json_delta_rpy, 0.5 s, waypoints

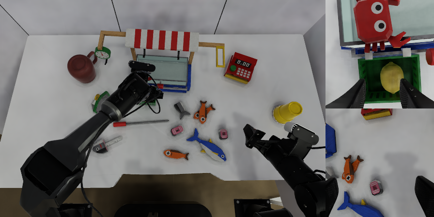R 238 -283 168, 70 8 -71, -27 -89 -37, 90. L 409 67 70, 32 1 -95, -16 -98 -7, 38. Camera 127 2 757, 31 -1 -95, -2 -100 0

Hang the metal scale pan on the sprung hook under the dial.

{"right": {"position": {"x": 0.1, "y": -0.2, "z": 0.0}, "rotation": {"roll": -0.1, "pitch": 0.0, "yaw": 0.0}, "grip": 0.89}, "left": {"position": {"x": -38.9, "y": 37.7, "z": 17.6}, "rotation": {"roll": 19.9, "pitch": 8.3, "yaw": -30.1}}}
